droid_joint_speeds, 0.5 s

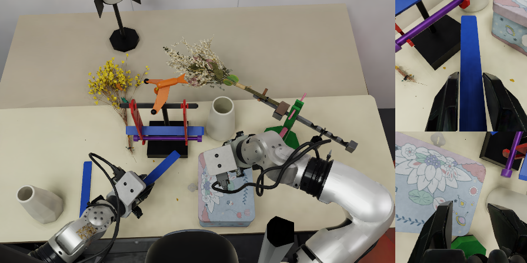R joints -110 -74 89 -24 44 32 46, 286 -75 155, 26 34 -91, 91 22 34, 33. L joints -7 76 -12 -42 -59 31 4, 264 107 92, 67 -55 -50, -70 -69 -17, 21. Camera -9 -3 864, 46 -2 -89, -5 -100 -1

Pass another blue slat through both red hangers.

[0.00, 0.00, 0.00, 0.00, 0.00, 0.00, 0.00, 0.59, -0.71, -0.16, -0.40, 0.10, 0.25, 0.20, -0.44, 1.00]
